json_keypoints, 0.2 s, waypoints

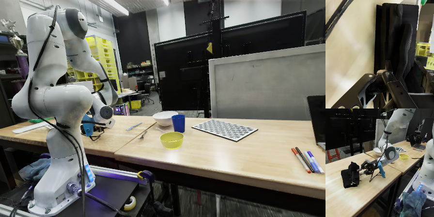R 432 278 58, 49 79 -38, 19 32 93, 39. Camera -385 -563 358, 91 36 -22, 34 -93 -12
{"arm": {"points": [373.3, 184.0, 102.8, 426.4, 268.9, 30.4, 437.7, 288.0, 85.0]}}

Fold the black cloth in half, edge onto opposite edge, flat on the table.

{"arm": {"points": [371.7, 185.4, 101.5, 424.8, 270.4, 29.4, 436.0, 289.2, 83.3]}}
